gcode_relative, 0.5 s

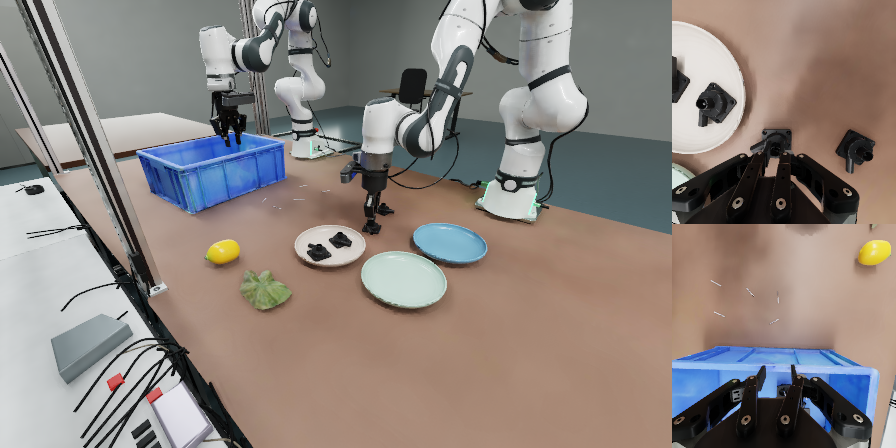R 541 -301 218, 1 3 -100, 99 13 1, 45. L 409 237 34, 1 0 -100, -92 -39 -1, 18. Camera 1082 696 479, -64 -59 -49, -67 74 0

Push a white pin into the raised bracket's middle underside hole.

T1 G91 G1 X-9.6 Y56.1 Z-14.7 A-0.2 B0.0 C0.2 S36.7
T2 G91 G1 X-0.4 Y-0.1 Z19.4 A0.0 B0.0 C0.0 S0.3
